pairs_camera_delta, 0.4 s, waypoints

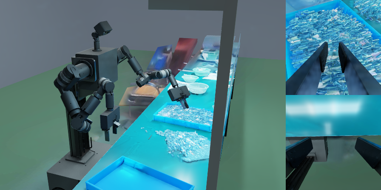R -185 235 1587, -1 94 34, -35 31 -88, 86. L 315 89 1996, 39 87 -31, -83 18 -53, 19. Camera 846, 0 -94 -34

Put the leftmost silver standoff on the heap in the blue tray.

R: rotation rx=+0.1 ry=-0.1 rz=+0.0 | L: position x=-1 y=+3 z=+1 rotation rx=+0.0 ry=+0.1 rz=+0.0 grip=-19
